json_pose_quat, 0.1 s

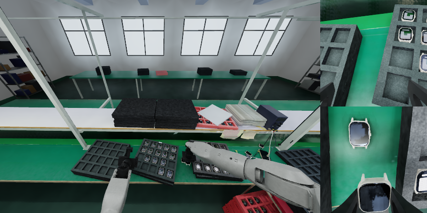R 608 -173 109, 6 -7 -100, -15 -99 6, 38. L 589 292 191, 76 10 -64, 0 -99 -16, 89. Base. Camera 151 58 955, 84 0 -55, 0 -100 0
{"right": {"position": [0.608, -0.173, 0.109], "rotation": [0.033, 0.996, -0.072, 0.034], "gripper": 0.038}, "left": {"position": [0.589, 0.292, 0.191], "rotation": [0.073, -0.904, 0.036, -0.420], "gripper": 0.089}, "base": [0.000, 0.000, 0.000]}

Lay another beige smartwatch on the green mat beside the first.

{"right": {"position": [0.603, -0.158, 0.085], "rotation": [0.030, 0.996, -0.076, 0.030], "gripper": 0.028}, "left": {"position": [0.588, 0.292, 0.190]}}
